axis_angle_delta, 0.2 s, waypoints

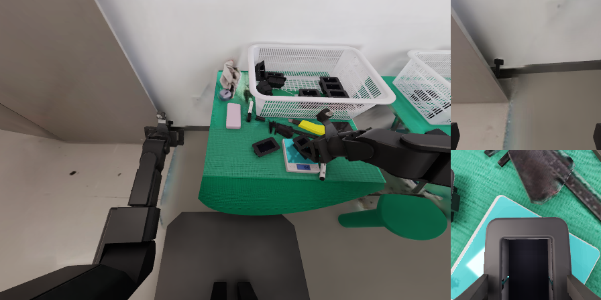R 464 -249 48, 47 29 -84, 46 -89 -5, 50. L 607 276 -49, 84 10 -54, 1 -99 -17, 99. Base. Camera 218 27 460, 50 0 -87, 0 -100 0

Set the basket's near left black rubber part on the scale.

right position: 0.0 0.0 0.0; rotation: 0.03 -0.75 -0.66 0.1; gripper: 7.6
left gripper: 9.9
